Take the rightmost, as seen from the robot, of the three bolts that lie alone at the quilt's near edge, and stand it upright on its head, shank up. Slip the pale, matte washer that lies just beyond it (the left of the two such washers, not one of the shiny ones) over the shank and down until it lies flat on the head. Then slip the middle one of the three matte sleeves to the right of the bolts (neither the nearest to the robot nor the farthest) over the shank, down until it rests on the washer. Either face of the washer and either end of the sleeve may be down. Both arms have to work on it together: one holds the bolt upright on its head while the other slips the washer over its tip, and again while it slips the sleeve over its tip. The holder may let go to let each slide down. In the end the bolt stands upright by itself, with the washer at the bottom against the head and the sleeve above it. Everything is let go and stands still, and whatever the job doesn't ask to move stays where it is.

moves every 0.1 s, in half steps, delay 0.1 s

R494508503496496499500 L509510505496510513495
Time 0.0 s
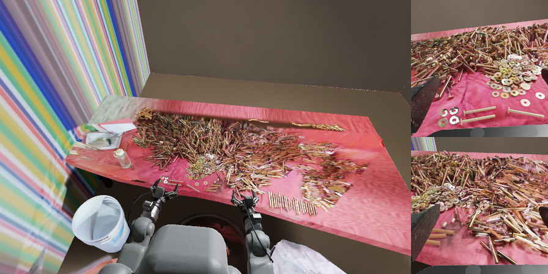C549 R559771393494527596600500506101e564763230 L461768402527525593596498472100e420762244

R487516508491492497500 L517522507492520524495
R486518511491490495492e552494521 L520522511493524528491
R486516511491490495492e559492522 L520522513493524530493e427482561
R486520511491490495490 L520524513491524530490e426478567
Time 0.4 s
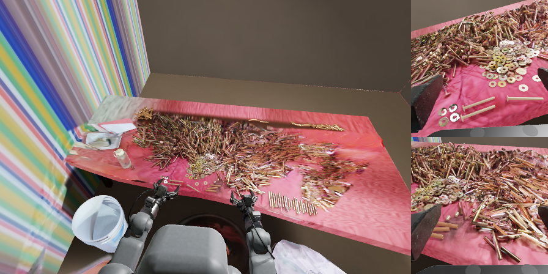C549 R557774394490533594599499511097e569762232 L464773403535535587591511459093e411761251

R484518511491490497494 L522522512491524530493
R484520511489490496492 L522522512493524530490
R486518511491490495494e540494530 L522522512493524530493
R484516513491490497492e542492529 L520524511491524528490
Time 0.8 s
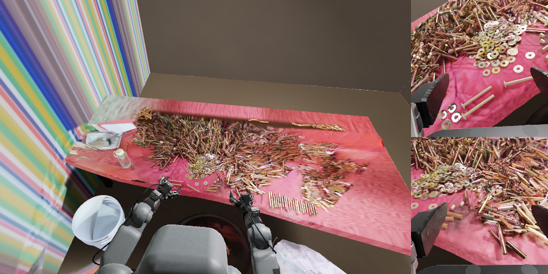C549 R554778396484540590598497518087e575762237 L469779405540549578578526443082e399756265

R488522510489490496495 L520522513491524528493
R486518511491490495493 L518524513493524530491
R486518511491490495495 L518524513493524530494
R484520511491490495492 L518524513491524530490
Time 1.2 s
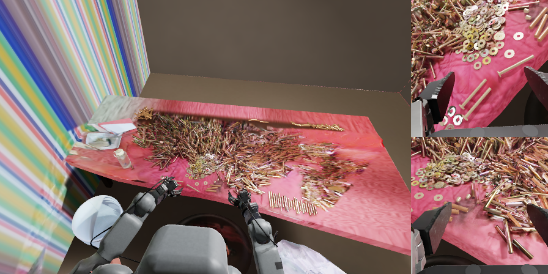C549 R551782397479547586597496525079e582760243 L473784406541562567560536429071e393751280

R486518513491490495495e536488534 L519522515491524530493
R486520511489490496492e541484536 L519522515491522530490
R490520510491490495495 L518524513491522530493
R486518511491490497492 L526522512490520524490e541500562
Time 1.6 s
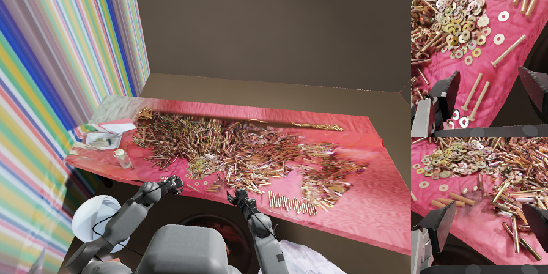C549 R548786399475553581594495533071e588758249 L476790408536575555537542417060e393747295

R488522510489490496495 L523518516492522526493
R486518513489490496493e533482541 L519522515491524528490
R488518512491490495495e538478542 L520522513491524528493
R490520512491490495492 L521524515493524530491e542480566
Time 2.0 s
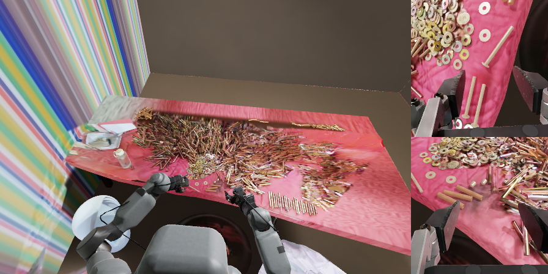C549 R545790401470559575592496540064e592756256 L480795410529585544515541410049e400743309

R485522509489490496494 L522524512491524530494e551484562
R486520511491490495492 L526524510491522528490
R488518512491490495495e541466548 L521522515493522528493
R490520510489492496493e552454552 L520524513491524528490
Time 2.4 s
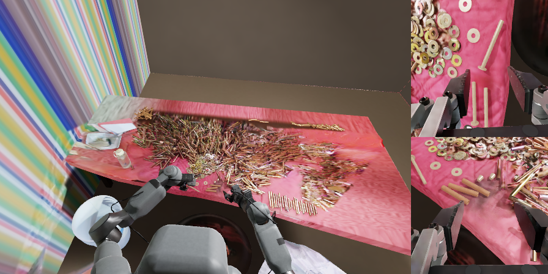C549 R542794403466565568588497547055e597753264 L485800412516592534491536407038e408739322

R492520512491490493495 L518524513491524530493
R488520510491490495492 L517524513491524530490
R490522510491490495495 L516524511491522530493
R492520512491490493493e526458554 L510526512491522530491
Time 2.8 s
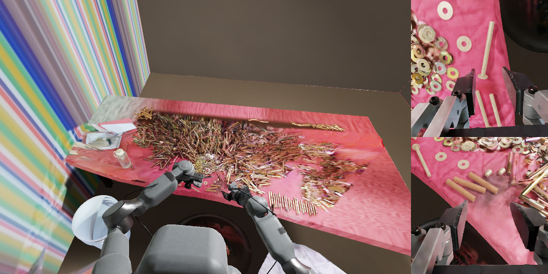C549 R539798405464570561585498553047e604745274 L489805414502596526468525409027e420732333

R490520510489490496495e524456557 L510526512491522528494
R496514511493492495492 L502526512494516521500e549462536
R497510507495496497494 L495524509496510515500e529464527
R496508503 L488518510498508513500
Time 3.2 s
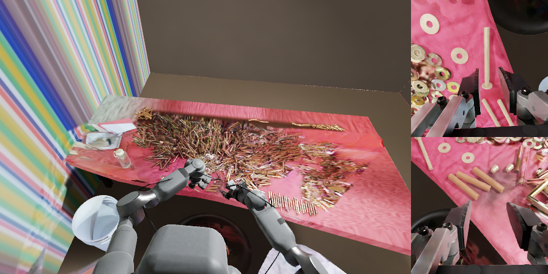C549 R537802406462575555582499558040e607739283 L491811415489597521453514413020e431726340

R494506503498498498500e514474522 L495516507497506509500
R496506503e519468525 L499514506497504507500
R505504505497496496500 L499512506499504506500e518480513
R500506502 L499512506499506508500e517476515
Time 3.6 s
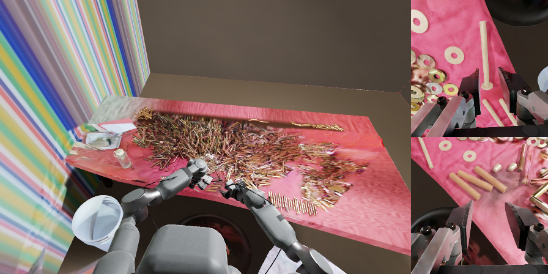C549 R536803407462576553581500559038e609735286 L490814416485597519449509415020e435724342

R501502504 L495508509499506508500
Re508482513 L499504504
Re508482513
R504500501
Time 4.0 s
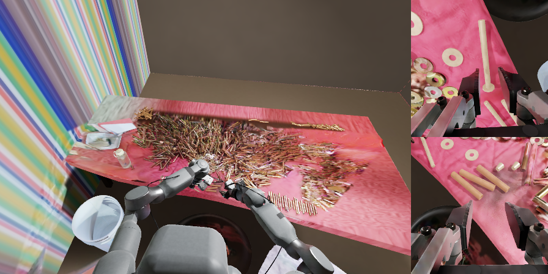C549 R536803407461576552580500560038e610733288 L489816417481596519446506416020e438721343

hold
hold
R498502498
hold
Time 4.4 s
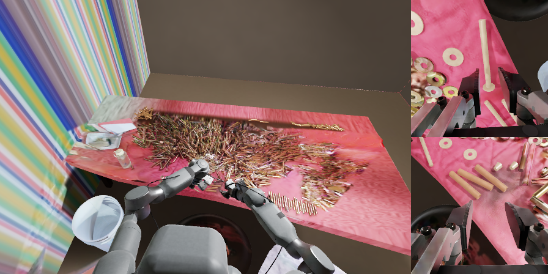C549 R536803407462577552580500560038e610733288 L489816417481596519446507416020e438721344

hold
hold
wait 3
L500506502500498500500
L498512502500494500500
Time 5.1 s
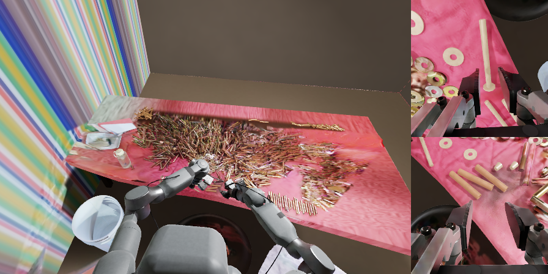C549 R536803407462577552580500560038e610732289 L489816417481596519446507416020e438721344

L498512500
L498514498500496500500
L498516498500496500500e505490505
L498514498e503486508
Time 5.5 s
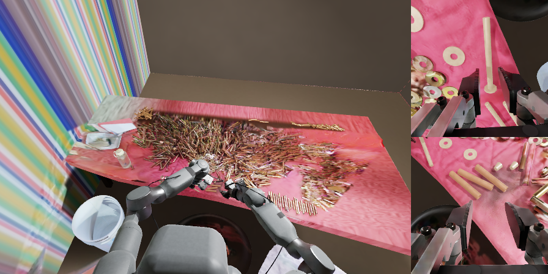C549 R536803407462577552580500560038e610732289 L489818417481596519449507414020e439721343

L491508506
L495510505
L498510500
L500510498
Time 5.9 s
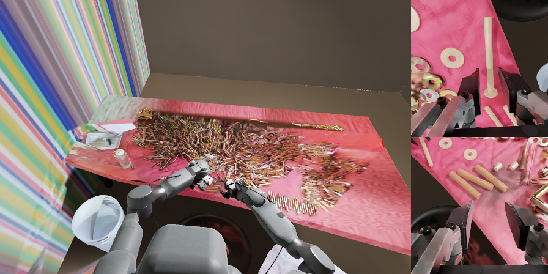C549 R536803407462577552580500560038e610732289 L488820418481596519449507414020e440720344

L500510498
L500510498
L497508496e501490506
L500500500
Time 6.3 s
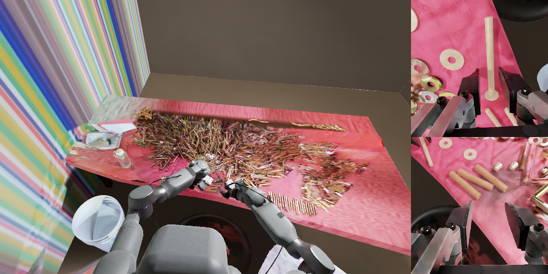C549 R536803407462577552580500560038e610732289 L489821418481596519450507414020e441720344

L500500500
hold
hold
L500502498500500498481
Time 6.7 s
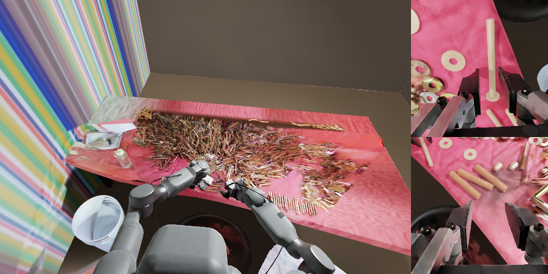C549 R536803407462577552580500560038e610732289 L489821419481596519449507414020e441719345

L500502498500500498481
L498502498500498500490
L498502498500498500495
L500502498500500500495
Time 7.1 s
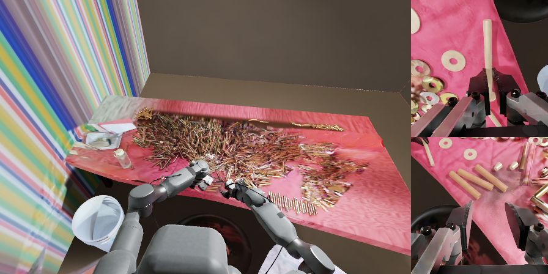C549 R536803407462577552580500560038e610732289 L489821419481596519450507414007e440719345

L500502498500500500495
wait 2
L500482500500494488495
L500462500502486475495
R487504506498500498500 L495462509505482469495
R473508511e494484534 L501472508504484467495
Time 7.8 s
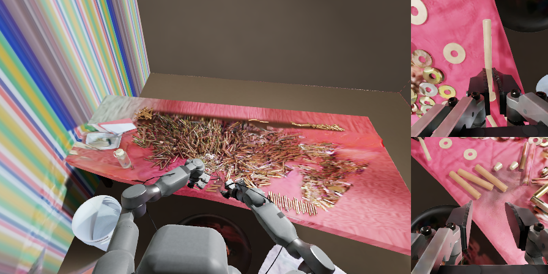C549 R536804407462577551580500559038e610732289 L488817418491598519457513411007e432719344

R462508513e493482540 L504484501504482467495
R468510512499496496500 L502488502504480467495
R468510512 L502492502504482467495
R464508514498498498500 L500492502504482467495
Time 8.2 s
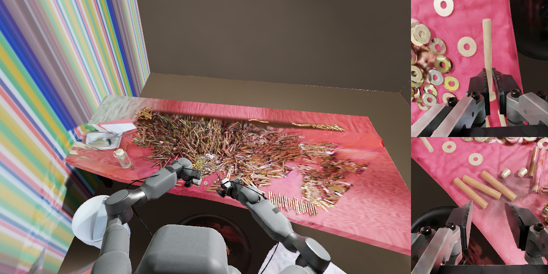C549 R530805410463578550580500560038e608730295 L489815419511597522474524407007e418723338

R468510514e484488537 L498492502504482465495
R466508514498500498500e486480539 L498490502504480465495
R470510513 L496492503504480467495
R466510512498498498500 L501492504504482467495
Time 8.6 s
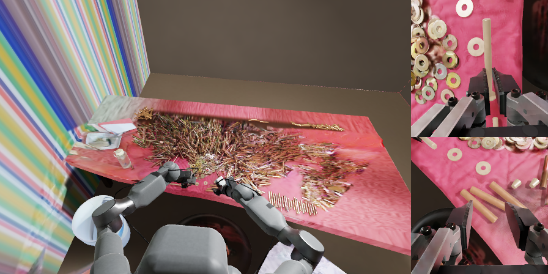C549 R523807412463579549580500560038e604729302 L489813420531591528494531405007e408730329

R468512512 L499492504502482467495
R468508514499500496500e482482538 L497492505502480467495
R468510512e483474542 L495492505504480467495
R466506514499498496500 L494494503504480467495
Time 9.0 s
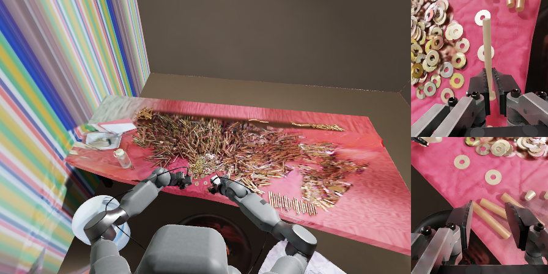C549 R517809415464580548580500560038e600729308 L489812420548580535515532407007e402736319

R468510512 L494494503504480467495
R466510512498498498500 L494494503504482467495
R468512512e474480537 L492494503502482467495
R468508514498500498500e475474541 L491496506502480467495
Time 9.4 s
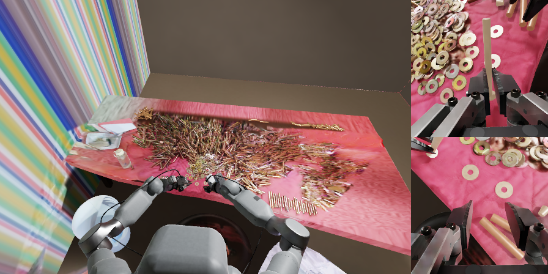C549 R510811417465581547580499561038e595727313 L489810421561565545535529411007e399743309

R474510515 L491498506502480467495
R470510513498498498500 L496500503502480467495
R473512511 L496498503502480467495
R476510512e476480528 L496500503502480467495
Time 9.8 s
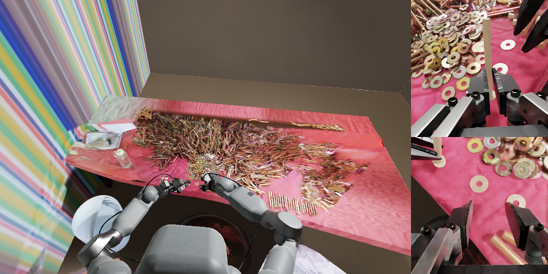C549 R504813420466582546579499561038e590724319 L488809422568548555553520417007e400749300

R487508506e488472524 L496502503501488480495
R493506505 L498506500501490484495
R489508506 L497496507504488479495
R481508505 L498504502501488480495
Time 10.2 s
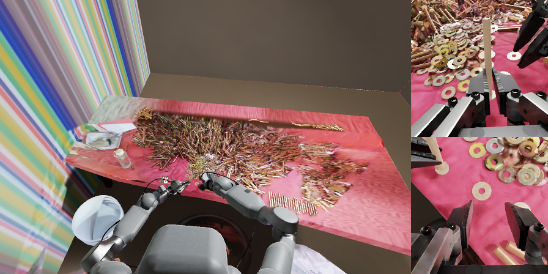C549 R502814422466582546579499561038e587721323 L487808422570535563563512423007e403753295

R483508505e483484519 L498510502501488480495
R487510504e485478521 L499508506503488479495
R491508506 L498518502501488482495
R490506504 L498514502500490486495
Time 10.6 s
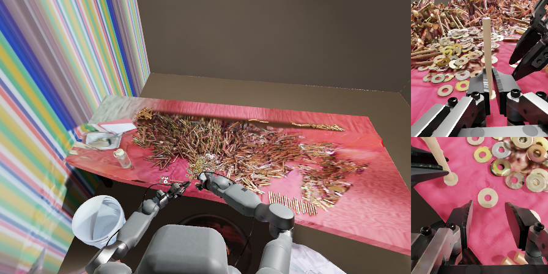C549 R499816423465582546579500561038e584719326 L487809422569524569570503429007e408756292

R492504501 L498508502499494492495
R496502499
R496500499 L501496504
R495500497e497492505 L503496504
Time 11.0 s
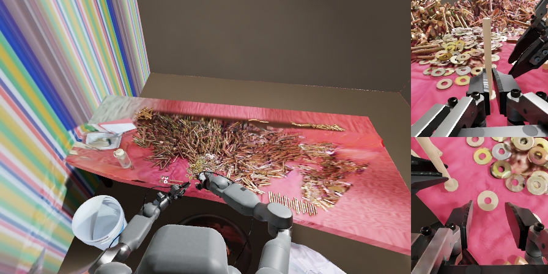C549 R498816424466582546579499561038e583719327 L487811422567521571572500431007e410758291

R495500497 L503496504
L503496504
R496498499 L500498502
hold
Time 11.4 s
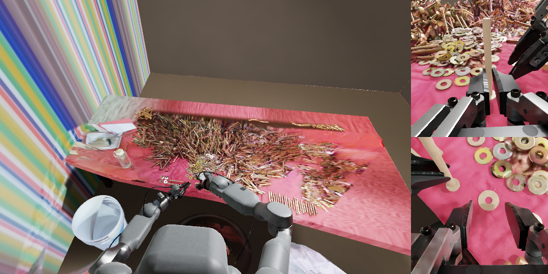C549 R498816423466582546579499561038e583718327 L487811422567521571573499431007e410758291

hold
hold
hold
hold
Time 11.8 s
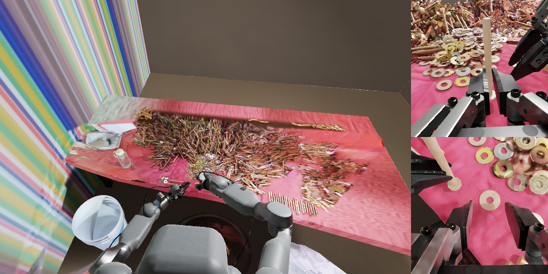C549 R498816423466582546579499561038e582718327 L487811422567521571573499431007e410758291

R500504502 L500502500
R501510504 L500504500
R501512506 L500506500
R505514505 L500508500
R504512501e493486509 L502508500
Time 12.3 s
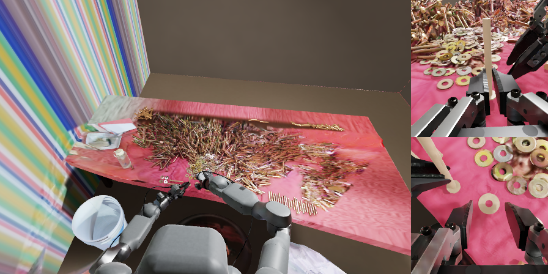C549 R497817424465582546579499561038e581718328 L487812423567521571573499432007e411758291

R504508497e496482511 L502508498
R504502501 L504508497
R503498504 L504508497
L503508495
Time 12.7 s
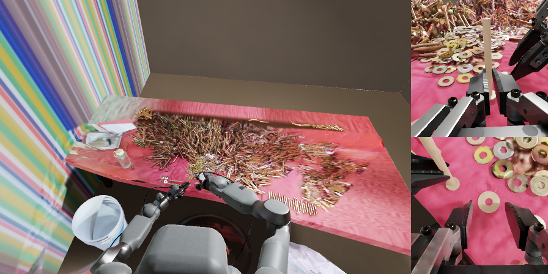C549 R498818424465582546579499561038e581716329 L486813423567521572573499432007e411758291

L503508495
L503508495
Re497484509 L503510495
Re496482511 L503512495
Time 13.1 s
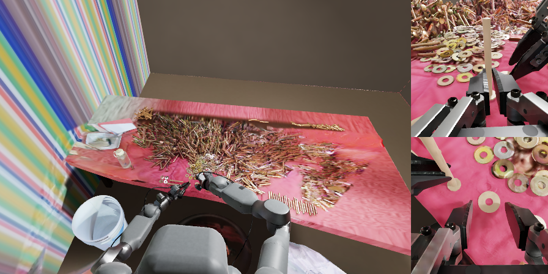C549 R497819424465582545579500561038e581716329 L486813423567520572573499432007e412758292

R500500500500500500500 L500500500500500500495
R500500500500500500500 L500500500
hold
hold
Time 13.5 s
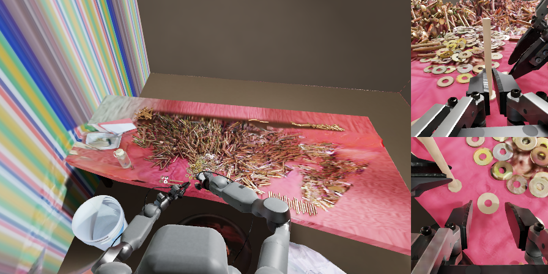C549 R498818425465582546579499561038e580714330 L487813424567520572573499432007e412758292

hold
hold
hold
hold
hold
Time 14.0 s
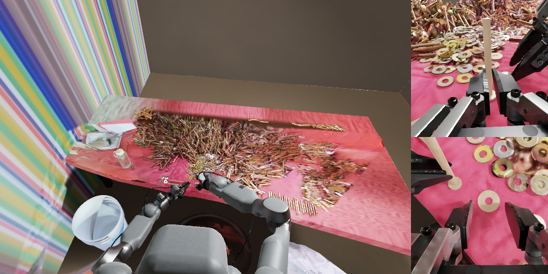C549 R498819424466582545579499561038e580714330 L487813424567520572573499432007e412758292

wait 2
R500506500
R500512500
R500514498
R501514496
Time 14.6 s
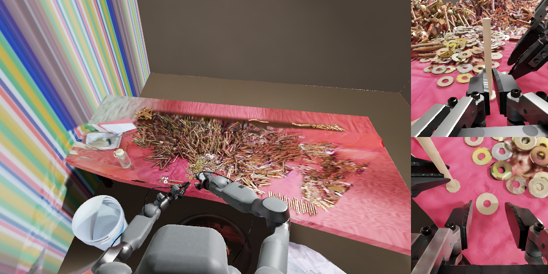C549 R498819425466582546579499561038e580714330 L487813424567520572573499432007e412758292

R499512496
R500510498
R499510496
R499510496
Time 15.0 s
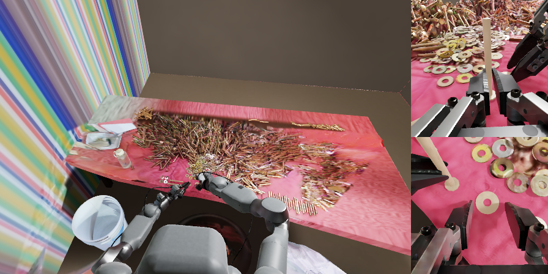C549 R498820425466582546579499561038e579715331 L487813424567520572573499432007e412758292

R499512496e493496505
R499512496e493494505
R500500500500500500500
R500500500
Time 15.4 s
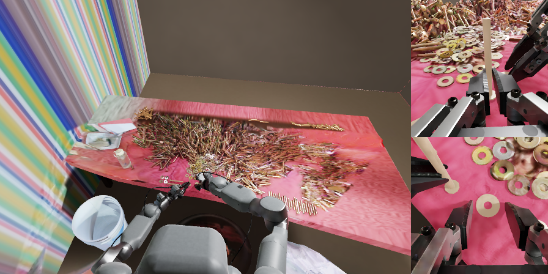C549 R497821426465581546579499561037e578714331 L487813424567520572573499432007e412758292

hold
hold
R500504498500500500493
R500506498500500500493
R500504498500500500465
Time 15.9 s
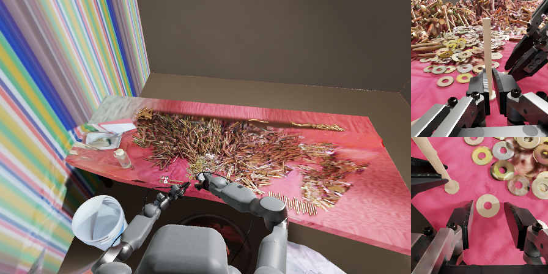C549 R497821426465581547579499561034e578714331 L487813424567520572573499432007e412758292

R500504498500500500468
R502504498500500500477
R502504498500500500477
R502504498500500500477
R502504498
R502502498
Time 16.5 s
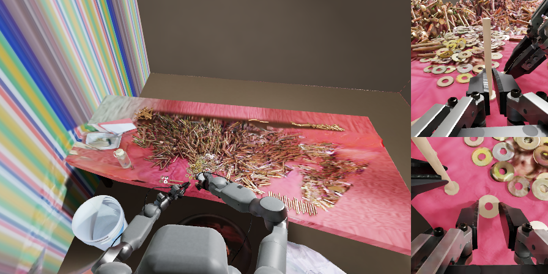C549 R497821426465581547579499561024e579714331 L487813424567520572573499432007e412758292

R502502498
R502502498
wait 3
R498458498505500503490
R494412499509500507490
R483376507514498510490
R473366509516496511490
R447396499519498515490
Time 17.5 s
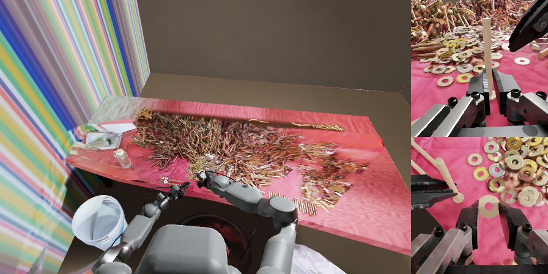C549 R497806425462577551580498560024e586710329 L487813424567520572573499432007e412758292

R424422495523498518490e514518485
R435464487515496514490e500528490
R468494489505500507490
R487498504505502503490
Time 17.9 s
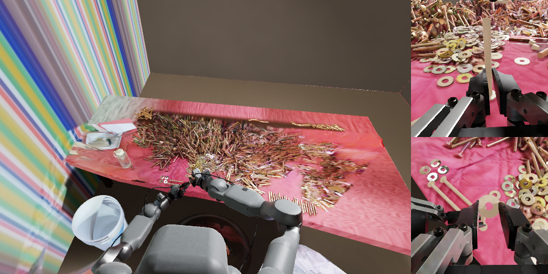C549 R487795424456567559579498561024e589711327 L487813424567520572573499432007e412758292

R486496502
R490498504
R495500507
R495502507
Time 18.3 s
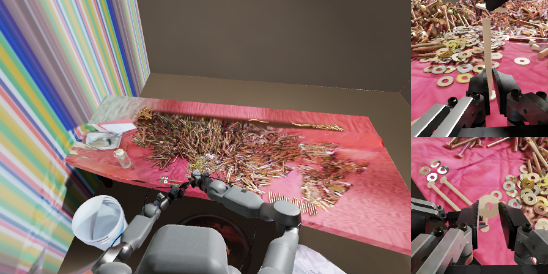C549 R486797423455566560580499560024e589712327 L487813424567520572573499432007e412758292

R495498505
R495494505
R495490505
R495490505
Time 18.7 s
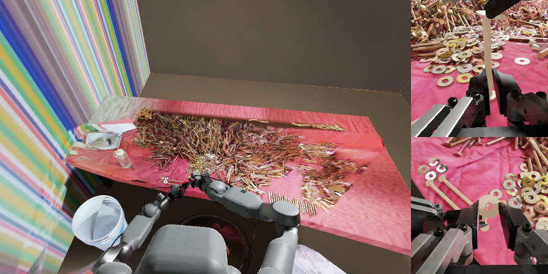C549 R486798424455566560580499560024e588713327 L487813424567520572573499432007e412758292

R495492505
R496494503
R498494502
R500496502
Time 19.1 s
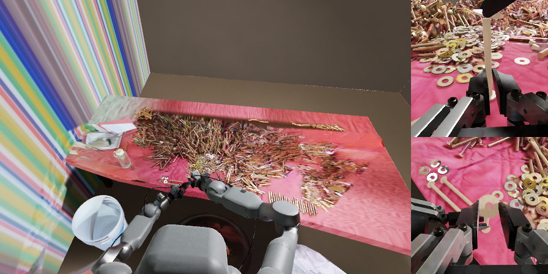C549 R486797424455566560580499561024e588713327 L487813424567520572573499432007e412758292

hold
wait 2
R502500498
R503502493
R503504493
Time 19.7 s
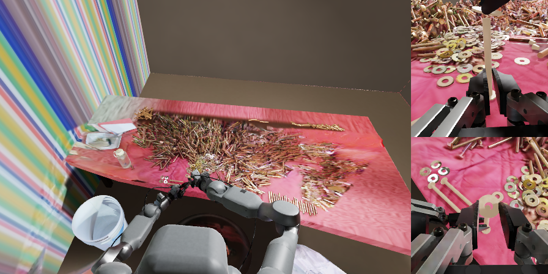C549 R485797424455565561580499561024e588713327 L487813423567520572573499432007e412758292

R501508496
R502510498
R501514496
R499514496
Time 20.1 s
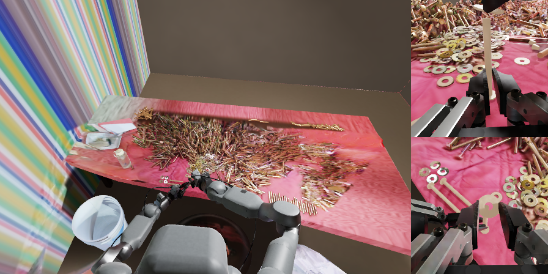C549 R486797424455565561580498560024e588713326 L487813423567520572573499432007e412758292

R495514497
R496512499
R496512499
R498514498496500499490
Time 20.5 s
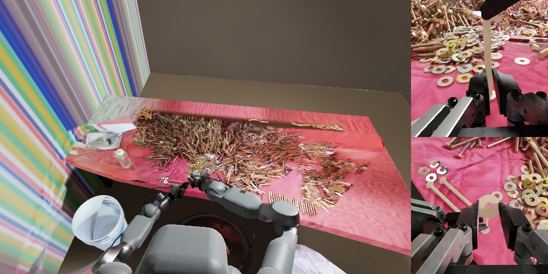C549 R485798424455565561580498560024e588713327 L487813424567520572573499432007e412758292

R500518498493500497490
R500500500500500500490
R500500500
R500504498
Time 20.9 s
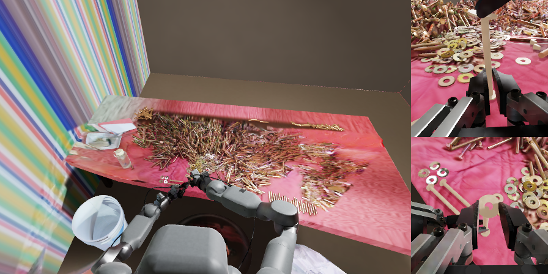C549 R485797425455565561580499561024e587713327 L486813424567520572573500432007e412758292

R499506496
R499506496
R499502496
R499496496
R499494492498500500490
R503492491
